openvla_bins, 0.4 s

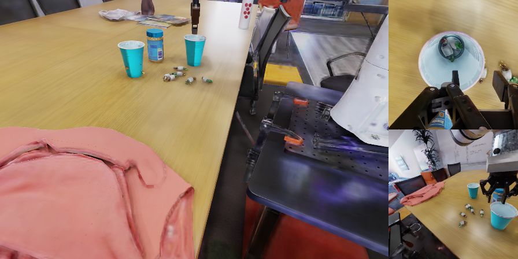R 1 -403 908, -4 80 60, 3 60 -80, 47. Camera 378, 5 -80 -60

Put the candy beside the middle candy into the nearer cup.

110 156 101 128 113 117 134
